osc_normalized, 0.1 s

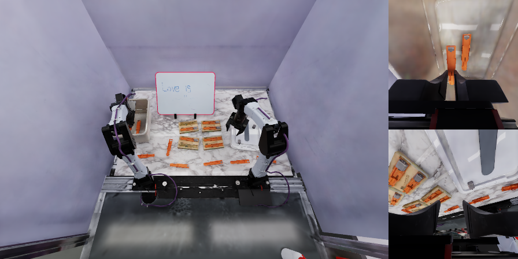R 303 -211 102, 3 -1 -100, -53 -85 -1, 62. L 364 466 90, 28 21 -94, 2 -98 -21, 18. Camera -169 40 957, 49 0 -87, -1 -100 0

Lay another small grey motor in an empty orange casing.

[-0.043, -0.044, -0.001, -0.068, -0.030, -0.255, -0.46, -0.003, 0.009, -0.060, 0.000, 0.000, 0.000, 1.00]
